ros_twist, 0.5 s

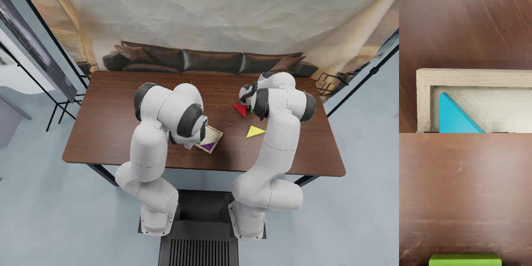R 625 -315 18, 0 0 -100, 3 -100 0, 66. L 368 50 27, -5 -9 -99, 89 -46 0, 33. Camera -190 37 1125, 48 0 -88, 4 -100 2

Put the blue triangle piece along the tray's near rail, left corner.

right_twist: {linear: {x: 0.000, y: 0.000, z: 0.000}, angular: {x: 0.00, y: 0.00, z: 0.00}}
right_gripper: {position: 0.066}
left_twist: {linear: {x: 0.000, y: 0.000, z: 0.000}, angular: {x: 0.00, y: 0.00, z: 0.00}}
left_gripper: {position: 0.030}
